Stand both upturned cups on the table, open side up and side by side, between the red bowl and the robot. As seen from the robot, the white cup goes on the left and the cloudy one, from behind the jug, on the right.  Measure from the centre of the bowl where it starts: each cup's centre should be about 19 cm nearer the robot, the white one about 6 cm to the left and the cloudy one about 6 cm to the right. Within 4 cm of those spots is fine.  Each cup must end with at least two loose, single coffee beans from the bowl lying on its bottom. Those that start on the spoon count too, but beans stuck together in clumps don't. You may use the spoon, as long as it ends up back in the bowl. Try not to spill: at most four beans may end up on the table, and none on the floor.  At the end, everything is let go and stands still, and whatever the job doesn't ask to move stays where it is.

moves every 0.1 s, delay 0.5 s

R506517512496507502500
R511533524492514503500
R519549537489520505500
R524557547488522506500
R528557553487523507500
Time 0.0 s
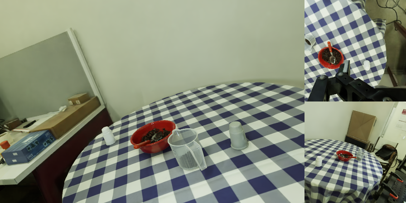C518 R407473365505599509405502530088e385412241

R529555556487523508500
R531552558488523508500
R531551558489523508500
R532551558490523509500
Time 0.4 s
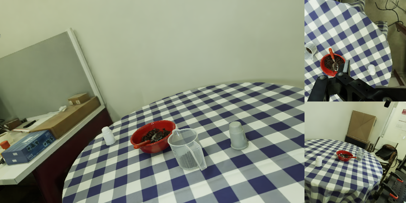C518 R409482369503600503409502541088e387410249

R532551558490522509500
R532551558491522510500
R532552558491523510500
R532553558492523512500
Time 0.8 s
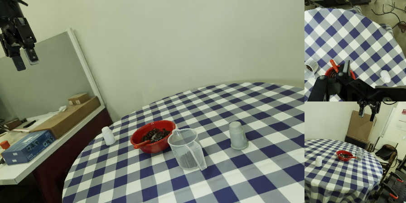C518 R417500381494599491420501560088e396405273

R530553559493524513500
R527553558493524514500
R525553557493525515500
R520552555494525516500
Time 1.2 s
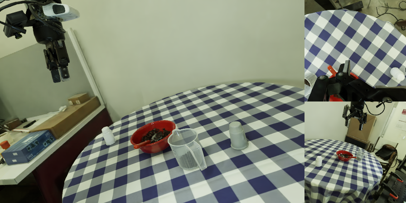C518 R426516395482597483435501576088e409409296

R517551552494525516500
R513548549494524517500
R509546546495524517500
R503544543496524517500
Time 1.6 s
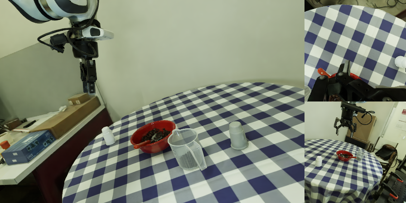C518 R436535410466593483456500590088e424423317

R499543540497524517500
R492541537498524517495
R487540536500524517495
R481535532501523516495
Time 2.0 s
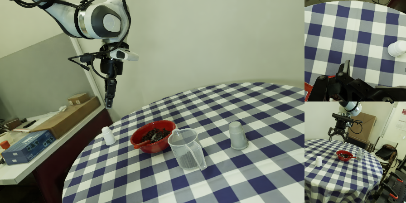C518 R440550421452587489476499597088e433437328

R478531527501522514500
R485518520501516510500
R492506514500511506500
R497497509500507503500
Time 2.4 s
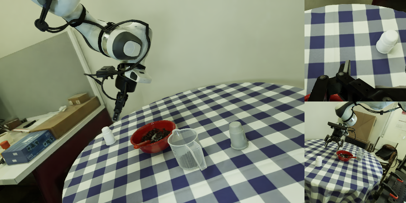C518 R439564430437578499498500600085e439452335

R500492507500505502500
R500492506500504502500
R500492505500504501500
R501494504
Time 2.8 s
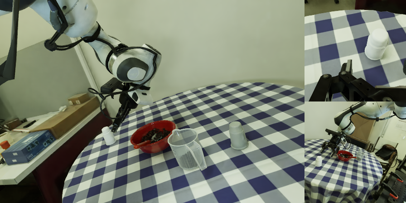C518 R432576436429569511516500599082e443460337

R501495502
R500496500
R500497498
R499499498
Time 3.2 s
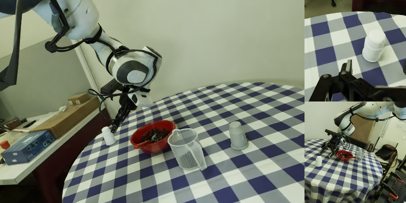C518 R432575437428568513519500598082e443461337

R499500497
R499501497
R499501497
hold
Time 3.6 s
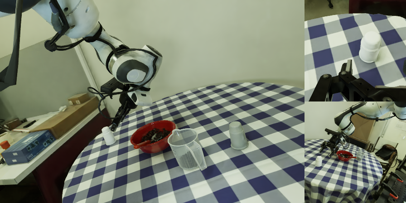C518 R433574438428568515521500598082e443461337

hold
hold
hold
hold
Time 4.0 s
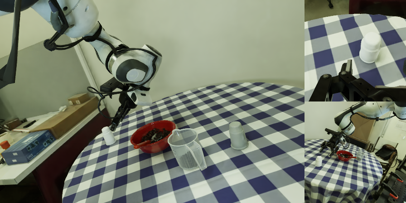C518 R432574438428568515521501598082e443460336

hold
hold
R492503501
R485505501
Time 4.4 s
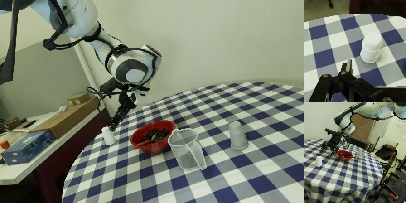C518 R432574438428568515521501598082e443460336

R477512503
R473518505
R474521506
R476522507
R482520507
R486519507
R491515507
R494512506
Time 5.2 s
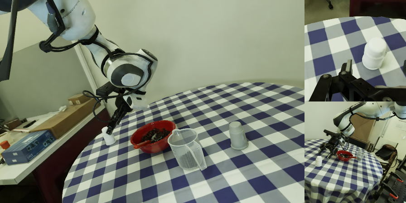C518 R426577438428568515522501598082e442460337

R496509506502499501460
R497507506502499501460
R497506507502499500460
R497506506502499500460
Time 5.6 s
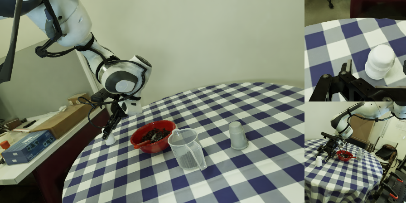C518 R421581438429568514521502598082e440461339

R498506506501499500460
R499505506501499500460
R501498506499499493460
R502492505497500485460
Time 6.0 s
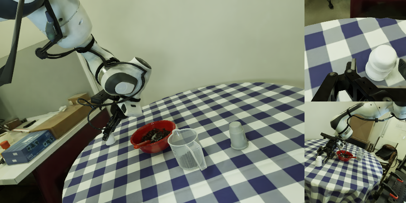C518 R421581438428568515521502598060e440461339

R504489504495500478460
R506485501492500472460
R507483496491501469490
R509481493490502469490
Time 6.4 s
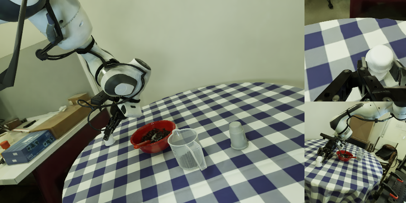C518 R420582439428568515521500598040e439462340

R511481490491502470490
R514483489491503470490
R516485488491503470490
R516487488491504471490
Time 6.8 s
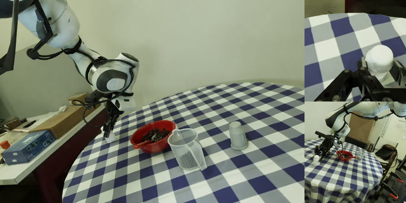C518 R420581444441580514520498598040e432458342

R516488488492504471490
R516489488492504471490
R517491488493504471490
R517492488493504471490
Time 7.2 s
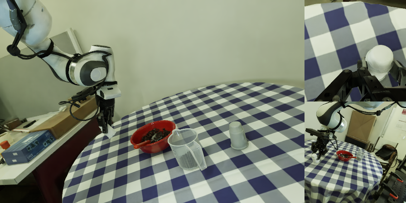C518 R421578446467594508520499598040e419452344

R518495487493504471490
R519499486492504471490
R519502485491504471490
R520503487491504471490
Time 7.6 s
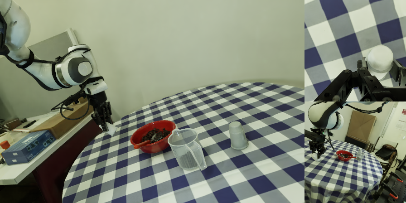C518 R423577446495600501520500598040e406450345

R520504489491504470490
R520504491492504469490
R520505492493504469490
R520506493493504470490
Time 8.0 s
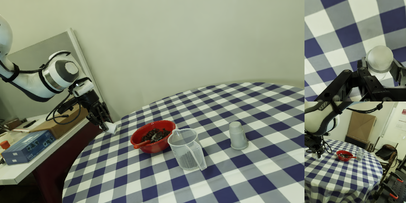C518 R424576445522598497521499598040e393452346

R519505494494504474490
R519504496496504477490
R519505497497503484490
R519507497499503489490
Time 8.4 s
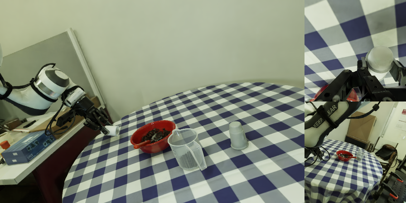C518 R426579441549586488522501598040e382460347

R518505497499503492490
R517503497500504494490
R515502496500504495490
R515502496500503496490
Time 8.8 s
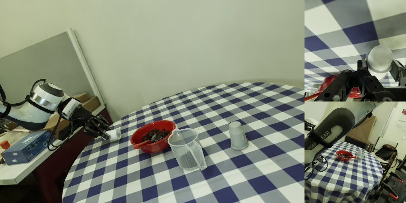C518 R426583439564575484522501597040e376470348

R515501496500503496532
R515501496500503496532
R514500496501503504532
R513498497503503512525
